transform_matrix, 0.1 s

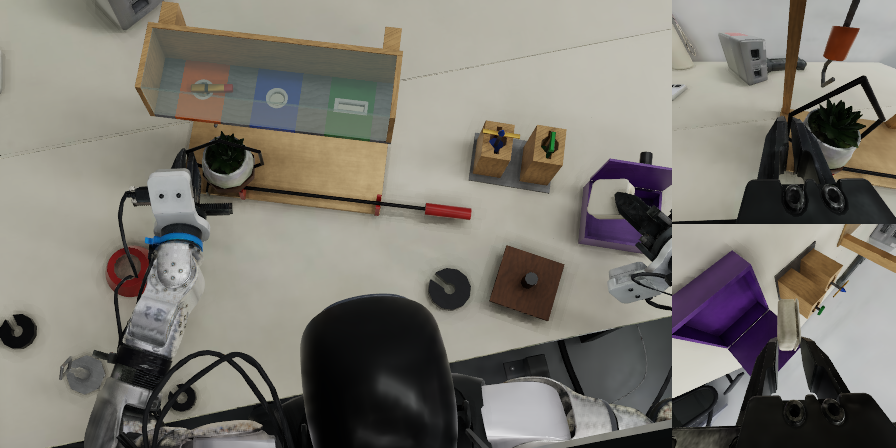R 237 -358 106, 81 23 -55, 30 65 70, 21. L 383 169 93, 96 -13 -26, -13 -99 1, 4. Camera -5 42 1085, 27 -4 -96, -16 -99 0
right matrix: -0.514 0.296 0.805 0.237 0.729 0.645 0.228 -0.358 -0.452 0.704 -0.548 0.106; gripper: 0.021
left matrix: 0.259 -0.131 0.957 0.383 -0.025 -0.991 -0.129 0.169 0.965 0.009 -0.260 0.093; gripper: 0.004

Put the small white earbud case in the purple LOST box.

right matrix: -0.514 0.308 0.801 0.234 0.717 0.667 0.203 -0.367 -0.471 0.678 -0.564 0.102; gripper: 0.000
left matrix: 0.258 -0.122 0.959 0.384 -0.023 -0.993 -0.120 0.173 0.966 0.009 -0.259 0.094; gripper: 0.000
